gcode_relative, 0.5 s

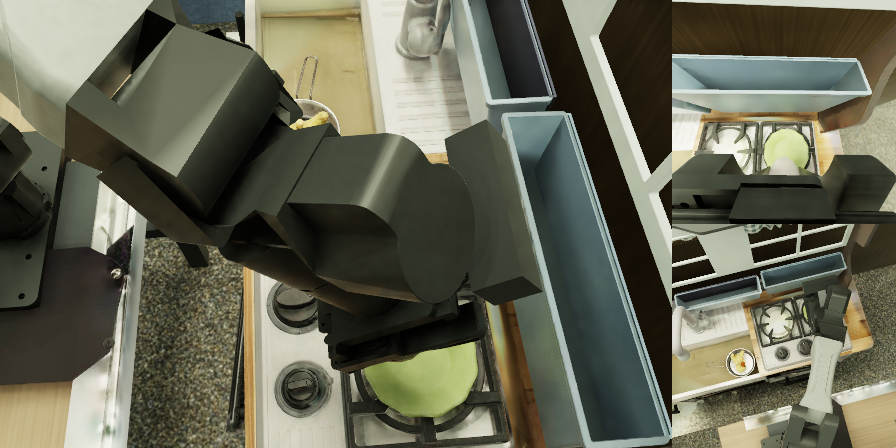R 352 -170 98, 61 -5 -79, -3 -100 5, 40. Camera 303 -299 524, 2 45 -89, 100 -8 -1

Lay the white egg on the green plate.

G91 G1 X16.4 Y-5.0 Z-28.5 A1.6 B2.9 C0.7 S33.5
